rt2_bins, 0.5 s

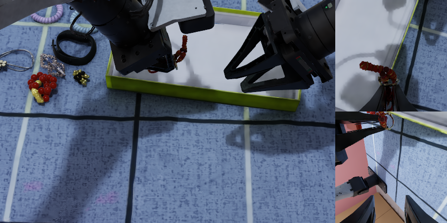R 272 -73 145, -20 78 -60, 2 -61 -80, 35. L 329 24 93, 11 -47 -88, -96 -27 2, 11. Camera -122 4 695, 52 2 -85, 4 -100 0

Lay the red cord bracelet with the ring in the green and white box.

0 128 128 128 128 128 128 163 160 129 108 156 135 135 240
